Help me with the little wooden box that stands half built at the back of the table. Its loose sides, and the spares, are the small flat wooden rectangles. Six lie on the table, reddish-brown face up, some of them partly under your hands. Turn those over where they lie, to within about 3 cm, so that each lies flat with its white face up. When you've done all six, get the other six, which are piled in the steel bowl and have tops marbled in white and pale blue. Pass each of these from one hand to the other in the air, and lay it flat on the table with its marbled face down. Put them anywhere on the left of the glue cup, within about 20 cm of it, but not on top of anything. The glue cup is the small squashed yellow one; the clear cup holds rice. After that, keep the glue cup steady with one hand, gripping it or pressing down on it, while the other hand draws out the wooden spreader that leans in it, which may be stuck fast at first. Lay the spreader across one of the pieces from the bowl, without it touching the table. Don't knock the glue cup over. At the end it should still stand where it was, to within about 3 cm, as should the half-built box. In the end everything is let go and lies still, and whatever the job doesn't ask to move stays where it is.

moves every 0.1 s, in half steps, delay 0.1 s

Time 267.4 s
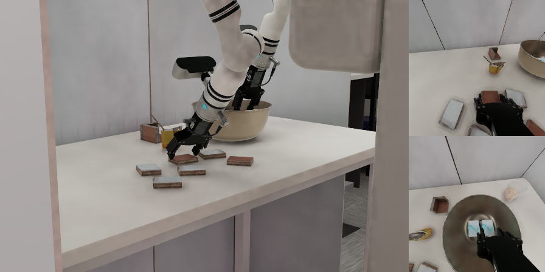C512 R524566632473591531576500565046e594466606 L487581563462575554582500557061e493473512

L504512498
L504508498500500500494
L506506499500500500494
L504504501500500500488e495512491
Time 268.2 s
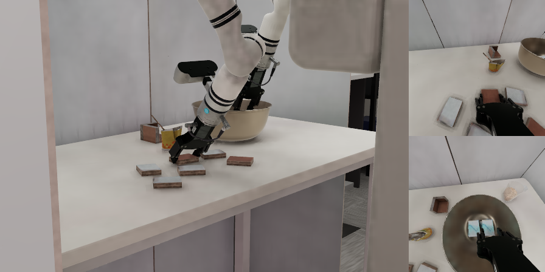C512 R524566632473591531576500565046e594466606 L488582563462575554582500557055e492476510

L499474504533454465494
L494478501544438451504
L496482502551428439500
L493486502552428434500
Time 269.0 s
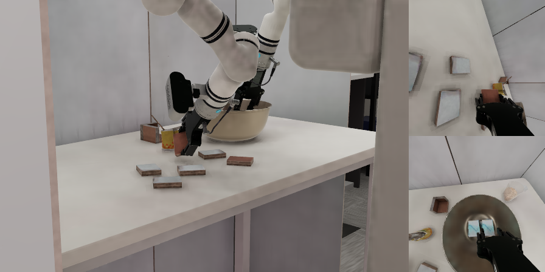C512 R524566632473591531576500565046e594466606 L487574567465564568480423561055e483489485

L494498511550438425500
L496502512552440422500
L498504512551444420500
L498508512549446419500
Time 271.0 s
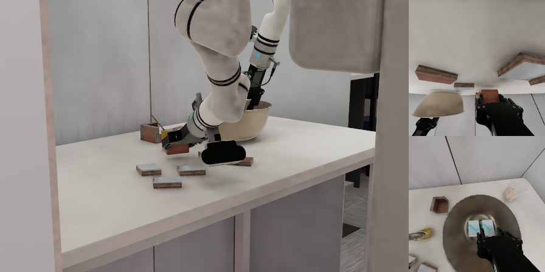C512 R524566632473591531576500565046e594466606 L485578571467547582407501462055e500505463

L511512473492500497500e487494487
L509514469489500494500e481492485
L504514470490500497500
L503516474491498495500
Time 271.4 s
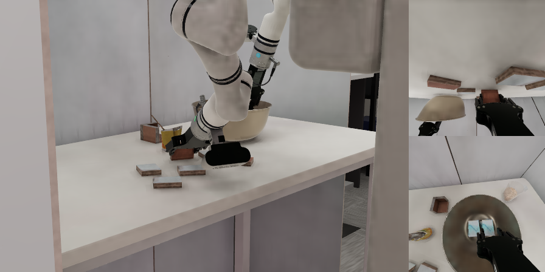C512 R524566632473591531576500565046e594466606 L488579567469552579407500463055e499504461

L503518477491498495500
L500512484495498496514
L499508489497498500507
L498504493499500502505e491496505
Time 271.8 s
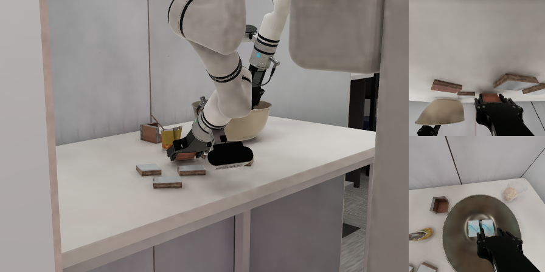C512 R524566632473591531576500565046e594466606 L489581564469556577407501462059e498504460

Le491496505
L496488499
L496478499498502503500
L507472495486526527500
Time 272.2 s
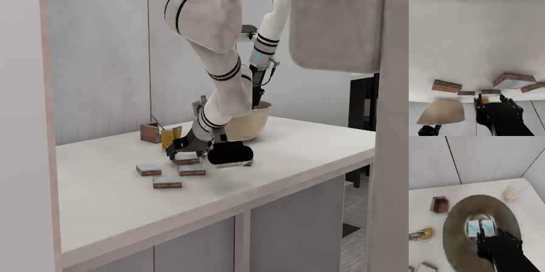C512 R524566632473591531576500565046e594466606 L489580564470556577407500463061e496502460

L513470493476548550500
L519478489470564563500
L524486489468574572500
L526490490471576574500
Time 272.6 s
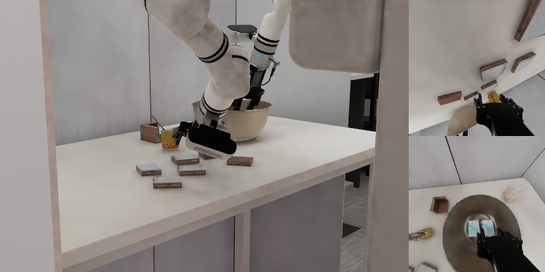C512 R524566632473591531576500565046e594466606 L494575562477560577409460505061e485496464

L527488491474578574500
L529490490478578572500
L526492490481578572500
L526494490485578570500
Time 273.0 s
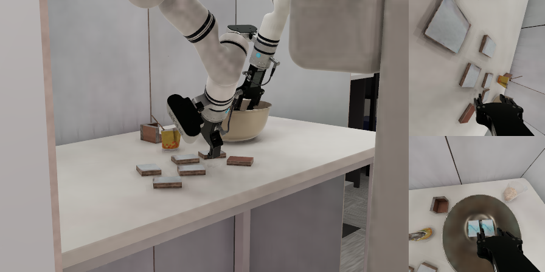C512 R524566632473591531576500565046e594466606 L502574559489565575470426560061e476484479

L526494493488576570500
L525494492490576567500
L531494494491574562500
L526496493495572560500
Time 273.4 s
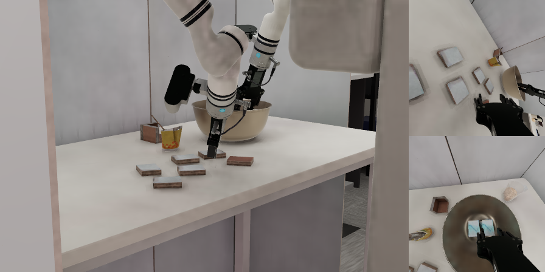C512 R524566632473591531576500565046e594466606 L507573557498568573535432564061e476476492

L528498494498570557500
L523498493500566554500
L525498494501562550500
L522500495502558545500
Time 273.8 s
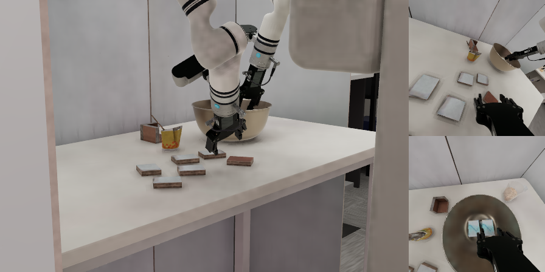C512 R524566632473591531576500565046e594466606 L513573556506570571585459533061e481470504

L519500495503554541500
L515502497505546535500
L514502498505542532500
L510504497504534527500
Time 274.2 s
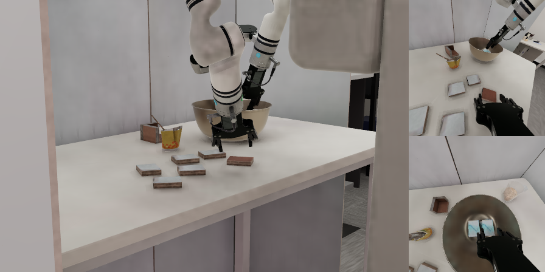C512 R524566632473591531576500565046e594466606 L517573554512571570599485497061e487468511

L506504499504528521500
L500502500503518512500
L498500503502510507500e494498495
L496500502501504506500e491500493
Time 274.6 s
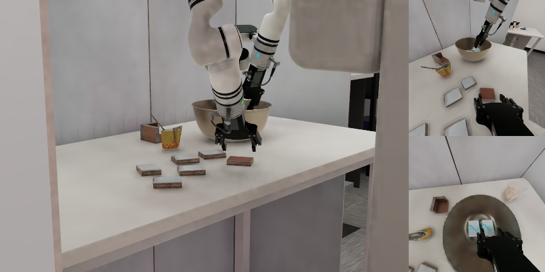C512 R524566632473591531576500565046e594466606 L519574554516571569598498479061e490467513

L492500501
L490500500
L490500500
L492498501
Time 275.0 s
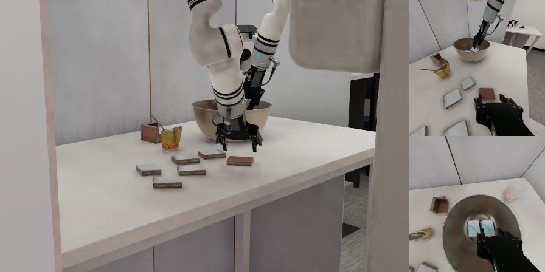C512 R524566632473591531576500565046e594466606 L519574554516571568598499478061e489467513

L496498502
L496500502
hold
hold
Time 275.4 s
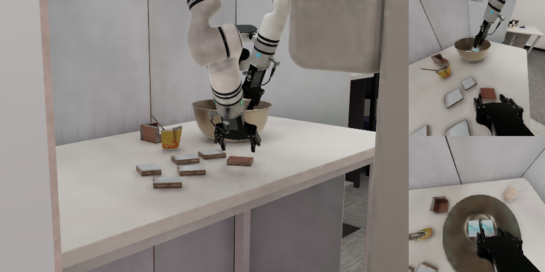C512 R524566632473591531576500565046e594466606 L519574554515571569598500479061e489467513

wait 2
L502502507
L503506515
L508514525
L510524526
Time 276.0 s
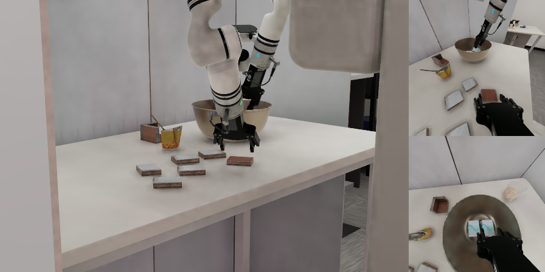C512 R524566632473591531576500565046e594466606 L518575557515571569598500479061e490468513

L510526516e499522489
L508526503e492524481
L504522498
L503518500
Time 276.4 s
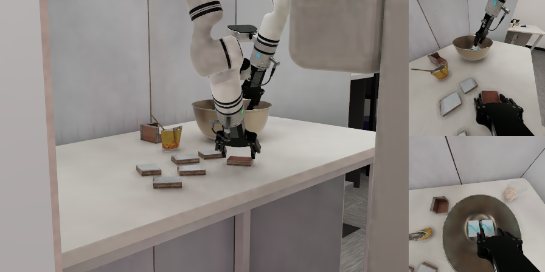C512 R524566632473591531576500565046e594466606 L519580560515571569598500479061e490471511

L505516497
L502516494
L502514491497500500494e490512484
L500500500500500500494
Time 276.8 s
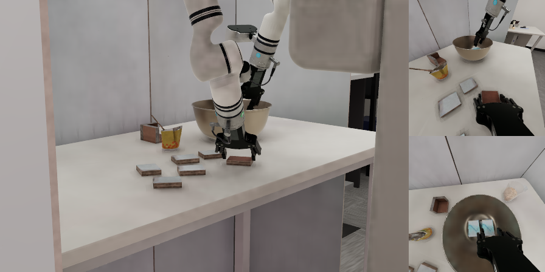C512 R524566632473591531576500565046e594466606 L520581560515570569598500479061e490473510

L500500500500500500488
L498500506502502501488
L503502500500502500488
L502502497499500502494
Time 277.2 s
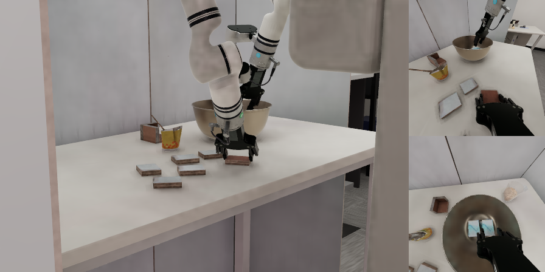C512 R524566632473591531576500565046e594466606 L519581561515570570598500478054e489473509

L502504497499500502494
L502504497498500499494
L502504497498500499504
L504504495
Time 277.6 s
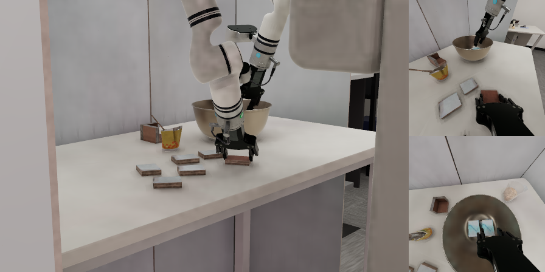C512 R524566632473591531576500565046e594466606 L519581561515570570598501478054e489473509

L504502495
L502502497500500500514
L502502497500500500508
L501500498500500500506
